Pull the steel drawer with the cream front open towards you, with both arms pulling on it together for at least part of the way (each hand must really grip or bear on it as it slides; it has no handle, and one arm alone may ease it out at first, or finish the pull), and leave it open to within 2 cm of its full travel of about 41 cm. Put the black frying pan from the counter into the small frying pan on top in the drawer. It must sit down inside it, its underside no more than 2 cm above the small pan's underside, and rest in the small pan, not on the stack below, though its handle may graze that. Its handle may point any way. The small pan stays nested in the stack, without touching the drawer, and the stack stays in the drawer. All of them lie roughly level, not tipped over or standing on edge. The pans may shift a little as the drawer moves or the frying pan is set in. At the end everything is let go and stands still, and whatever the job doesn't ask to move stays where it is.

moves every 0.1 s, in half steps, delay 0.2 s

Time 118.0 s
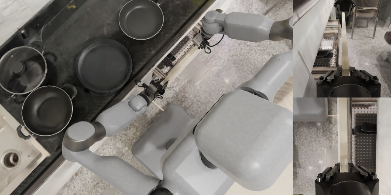C579 R571814378498600503426496567020e642691339 L529813333554561558573500432019e438704246

R516502487 L514500486
R520502483 L519500482
R524502479 L524500479
R524502479 L523500478
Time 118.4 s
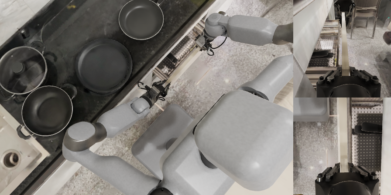C579 R574814375498600503426496567020e646693335 L532813330554561558573500432019e439705246

R524502479 L523500478
R524502479 L524500476
R519502485 L519500482
R520502483 L519500482
